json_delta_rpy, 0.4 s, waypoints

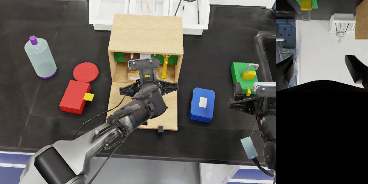R 461 -306 221, 96 -1 -27, 1 100 -1, 88. L 517 -11 132, 73 4 -68, -13 99 -8, 11. Camera 17 -17 816, 56 4 -82, 7 -100 0

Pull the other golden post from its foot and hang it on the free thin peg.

{"right": {"position": {"x": 0.0, "y": 0.0, "z": 0.1}, "rotation": {"roll": 0.0, "pitch": 0.0, "yaw": 0.1}}, "left": {"position": {"x": 2.7, "y": 11.3, "z": -26.8}, "rotation": {"roll": 4.4, "pitch": -0.1, "yaw": 1.3}, "grip": 0.00}}
